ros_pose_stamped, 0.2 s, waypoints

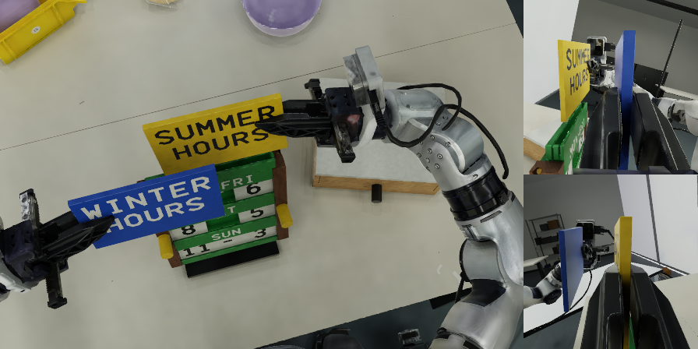R 323 -57 344, 9 96 28, 98 -3 -20, 6. L 262 122 345, 10 -94 33, -97 -3 23, 6. Camera 77 9 939, 30 -8 -95, -24 -97 0
right_pose: {position: {x: 0.3228, y: -0.0569, z: 0.3444}, orientation: {x: -0.486, y: -0.355, z: -0.530, w: 0.597}}
right_gripper: {position: 0.0059}
left_pose: {position: {x: 0.2617, y: 0.1224, z: 0.3449}, orientation: {x: 0.476, y: -0.331, z: 0.535, w: 0.615}}
left_gripper: {position: 0.0059}

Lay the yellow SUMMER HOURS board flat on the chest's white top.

right_pose: {position: {x: 0.3166, y: -0.0812, z: 0.3644}, orientation: {x: -0.532, y: -0.418, z: -0.577, w: 0.457}}
right_gripper: {position: 0.0000}
left_pose: {position: {x: 0.2617, y: 0.1228, z: 0.3441}, orientation: {x: 0.477, y: -0.334, z: 0.533, w: 0.614}}
left_gripper: {position: 0.0000}
